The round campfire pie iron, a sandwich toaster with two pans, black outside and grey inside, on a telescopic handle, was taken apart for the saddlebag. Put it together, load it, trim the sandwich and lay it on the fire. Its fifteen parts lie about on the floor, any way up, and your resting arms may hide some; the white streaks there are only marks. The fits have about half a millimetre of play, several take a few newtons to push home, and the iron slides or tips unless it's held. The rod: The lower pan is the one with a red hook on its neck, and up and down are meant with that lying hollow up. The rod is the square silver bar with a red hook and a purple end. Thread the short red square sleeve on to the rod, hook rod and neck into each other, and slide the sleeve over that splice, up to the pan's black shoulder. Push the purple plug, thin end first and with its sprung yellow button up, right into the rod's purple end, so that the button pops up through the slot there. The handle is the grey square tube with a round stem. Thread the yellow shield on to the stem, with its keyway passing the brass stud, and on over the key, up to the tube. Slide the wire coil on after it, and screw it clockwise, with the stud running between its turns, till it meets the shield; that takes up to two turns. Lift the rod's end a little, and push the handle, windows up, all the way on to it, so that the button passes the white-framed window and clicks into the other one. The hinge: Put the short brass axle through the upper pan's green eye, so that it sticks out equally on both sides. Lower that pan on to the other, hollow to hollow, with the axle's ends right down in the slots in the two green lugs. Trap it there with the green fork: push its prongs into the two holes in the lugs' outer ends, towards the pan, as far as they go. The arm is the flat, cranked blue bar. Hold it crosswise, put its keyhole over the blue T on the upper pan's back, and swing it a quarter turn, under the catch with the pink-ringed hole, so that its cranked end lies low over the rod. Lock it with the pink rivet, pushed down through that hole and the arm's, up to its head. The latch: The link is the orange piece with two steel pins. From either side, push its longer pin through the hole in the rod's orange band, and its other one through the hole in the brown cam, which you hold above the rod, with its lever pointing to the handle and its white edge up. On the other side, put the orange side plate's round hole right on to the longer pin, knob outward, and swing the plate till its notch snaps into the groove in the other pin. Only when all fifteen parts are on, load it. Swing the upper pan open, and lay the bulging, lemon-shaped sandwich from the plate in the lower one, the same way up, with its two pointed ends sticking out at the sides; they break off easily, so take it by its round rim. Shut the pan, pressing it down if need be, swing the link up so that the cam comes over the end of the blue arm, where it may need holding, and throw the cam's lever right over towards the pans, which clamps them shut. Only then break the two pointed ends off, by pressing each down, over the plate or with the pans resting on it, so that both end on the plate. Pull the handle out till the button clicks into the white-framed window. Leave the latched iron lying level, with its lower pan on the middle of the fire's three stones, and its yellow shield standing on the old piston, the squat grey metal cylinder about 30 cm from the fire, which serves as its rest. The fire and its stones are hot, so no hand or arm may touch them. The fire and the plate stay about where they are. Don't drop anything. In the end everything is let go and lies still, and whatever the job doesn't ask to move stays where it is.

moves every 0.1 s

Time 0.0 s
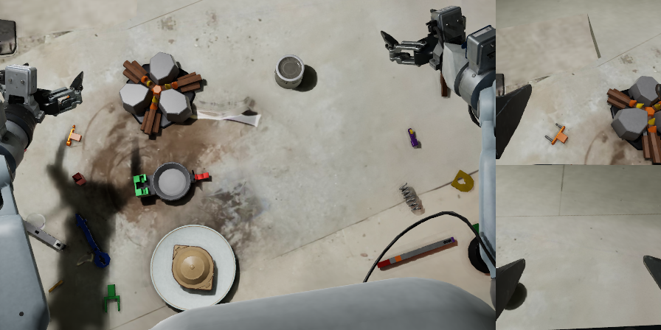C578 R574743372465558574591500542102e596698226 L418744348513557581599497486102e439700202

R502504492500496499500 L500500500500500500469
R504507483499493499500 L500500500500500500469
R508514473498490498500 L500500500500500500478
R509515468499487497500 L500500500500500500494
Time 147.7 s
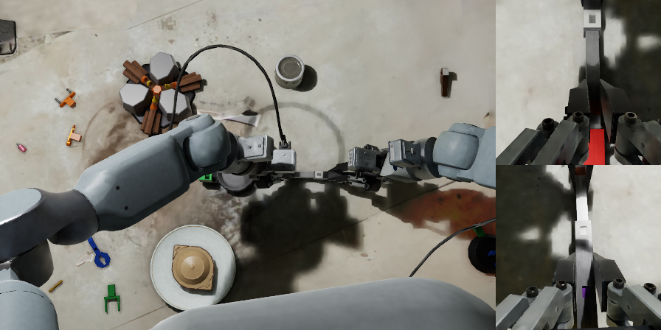C578 R546797308435576500502501600015e625659280 L529797308557582500500500400011e429684260

R499503500
R498503500500500500500
R497502500
R499503500500499498500
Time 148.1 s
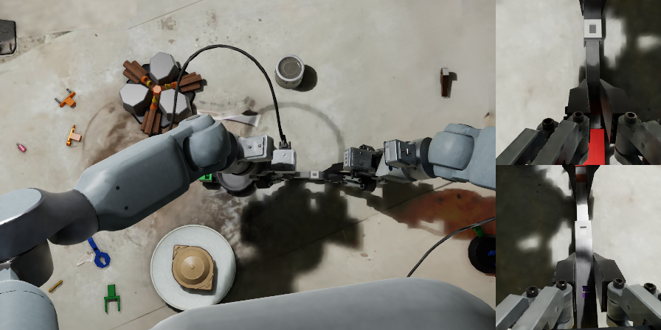C578 R544797308434576500502501600015e624659281 L529797308557582500500500400011e429684260

R498503500500500497500
R498502500500502498500
R499502500500501499500
R498503500500500500500
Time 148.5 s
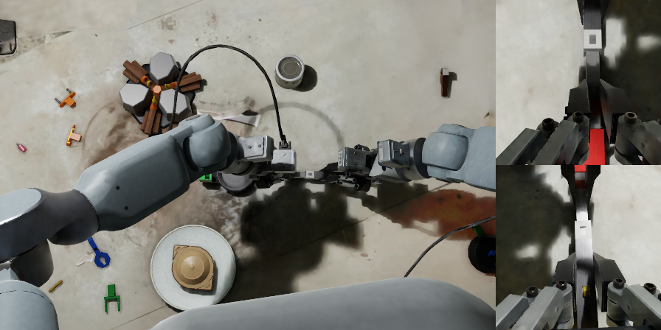C578 R542797308435576501503501600015e624659281 L529797308557582500500500400011e429684260

R497503500
R497502500
R498501500
R498501500
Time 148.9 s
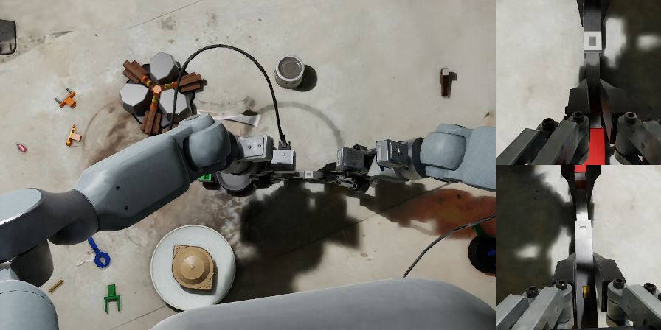C578 R541797308435576501502501600015e623660281 L528798309557582500500500400011e429684260

R498501500
R498501500
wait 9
R499502500 L500501500
R499503499 L500502500
R500503499500500500520 L500501500500500500520
R500502499500500500520 L501501500500500500520
R505504500500500498515 L500501499500500500516
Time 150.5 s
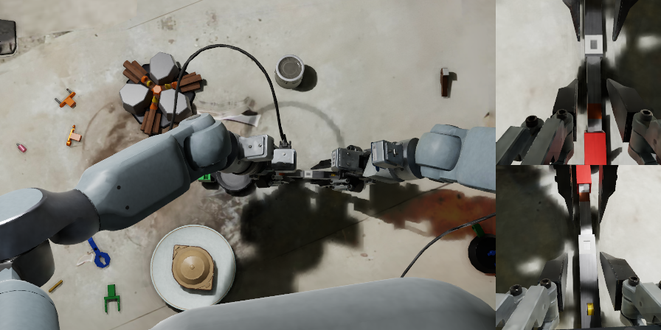C578 R538797308433574500502501600032e622661282 L529798309557582500500500400028e429684260

R511505501 L498501499
R511505501 L498501498
R511505501 L498501498
R512505502 L498501498
R512506502 L498491499
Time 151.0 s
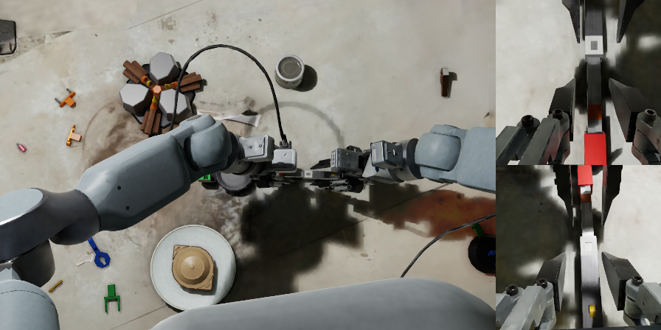C578 R537796307433574500502501600034e622661282 L529797309557582500500500400030e429684260

R512506502 L498481499
R512506502 L500474501
R512506502 L501475501
R512506502 L501479500
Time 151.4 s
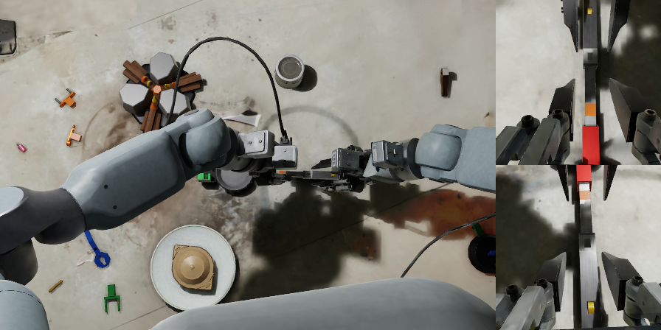C578 R538797308434575500502501600034e622661282 L529789309557582500500500400030e424681260

R509504501 L500487499
R506502500 L499489500500501500488
R503501500 L498490500500501500488
R502501500 L499490501500500500492
